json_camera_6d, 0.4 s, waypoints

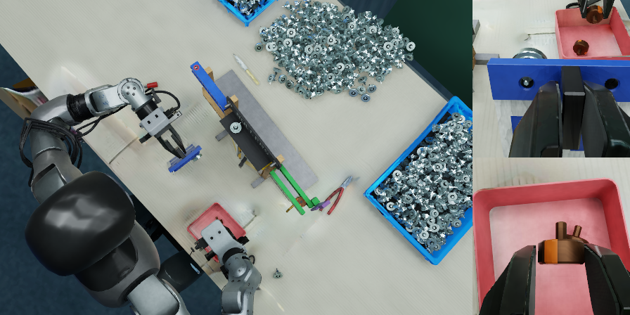R -47 178 925, -38 -37 85, 81 -57 11, 24. L -129 -12 877, 58 78 25, -79 61 -9, 10. Camera 1013, 0 -16 -99
{"right": {"position": [-0.047, 0.178, 0.925], "rotation": [-0.444, -0.730, -0.519, 0.811, -0.574, 0.114], "gripper": 0.024}, "left": {"position": [-0.129, -0.012, 0.877], "rotation": [0.223, 0.142, -0.964, -0.786, 0.612, -0.092], "gripper": 0.010}}

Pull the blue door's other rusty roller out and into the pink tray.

{"right": {"position": [-0.036, 0.196, 0.943], "rotation": [-0.481, -0.741, -0.468, 0.806, -0.584, 0.096], "gripper": 0.000}, "left": {"position": [-0.129, -0.011, 0.877], "rotation": [0.223, 0.143, -0.964, -0.787, 0.611, -0.091], "gripper": 0.000}}
